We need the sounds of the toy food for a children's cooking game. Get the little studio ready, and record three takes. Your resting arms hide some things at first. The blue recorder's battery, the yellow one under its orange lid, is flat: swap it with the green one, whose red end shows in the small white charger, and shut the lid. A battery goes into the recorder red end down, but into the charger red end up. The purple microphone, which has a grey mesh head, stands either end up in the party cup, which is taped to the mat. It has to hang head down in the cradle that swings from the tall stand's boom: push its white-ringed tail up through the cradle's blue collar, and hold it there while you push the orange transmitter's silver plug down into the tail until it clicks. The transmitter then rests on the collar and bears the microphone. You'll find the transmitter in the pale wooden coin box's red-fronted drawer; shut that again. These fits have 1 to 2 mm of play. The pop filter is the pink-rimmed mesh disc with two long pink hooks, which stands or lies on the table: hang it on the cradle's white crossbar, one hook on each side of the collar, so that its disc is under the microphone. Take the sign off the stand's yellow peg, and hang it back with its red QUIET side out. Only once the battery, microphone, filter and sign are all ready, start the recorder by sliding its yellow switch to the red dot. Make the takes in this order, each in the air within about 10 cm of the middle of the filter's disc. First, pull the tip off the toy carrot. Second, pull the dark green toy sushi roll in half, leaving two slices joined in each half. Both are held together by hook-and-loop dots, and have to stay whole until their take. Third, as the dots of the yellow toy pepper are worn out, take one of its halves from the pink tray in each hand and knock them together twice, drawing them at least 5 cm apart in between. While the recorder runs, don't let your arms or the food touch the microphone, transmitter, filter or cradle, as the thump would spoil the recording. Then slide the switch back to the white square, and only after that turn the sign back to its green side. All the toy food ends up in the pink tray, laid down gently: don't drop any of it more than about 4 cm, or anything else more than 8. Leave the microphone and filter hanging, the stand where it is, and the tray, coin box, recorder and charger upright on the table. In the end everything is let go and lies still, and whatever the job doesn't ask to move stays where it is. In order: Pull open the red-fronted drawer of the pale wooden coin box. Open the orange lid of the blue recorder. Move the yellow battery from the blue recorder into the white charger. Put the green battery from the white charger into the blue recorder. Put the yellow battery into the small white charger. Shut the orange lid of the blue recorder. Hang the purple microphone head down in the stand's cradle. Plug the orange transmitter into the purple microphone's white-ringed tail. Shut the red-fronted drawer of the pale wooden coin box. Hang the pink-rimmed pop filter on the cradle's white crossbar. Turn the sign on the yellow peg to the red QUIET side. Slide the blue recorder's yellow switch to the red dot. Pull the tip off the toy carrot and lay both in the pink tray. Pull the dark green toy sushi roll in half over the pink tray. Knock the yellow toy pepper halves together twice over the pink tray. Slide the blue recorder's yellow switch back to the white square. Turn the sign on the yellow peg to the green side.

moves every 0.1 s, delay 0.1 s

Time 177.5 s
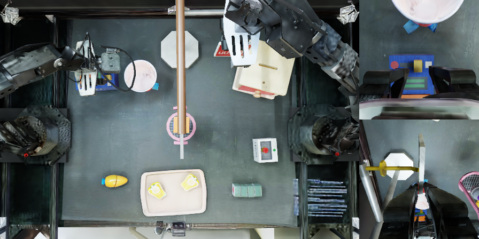C587 R527642302502600500504499400005 L441693294524597501493501600027

R500503509
R500503510
R500502507
R500501506
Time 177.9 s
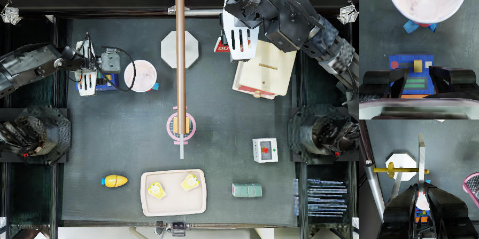C587 R527643305502600500504499400005 L441693294524597501493501600027

R501503507
R501503508
R502502507
R501501504
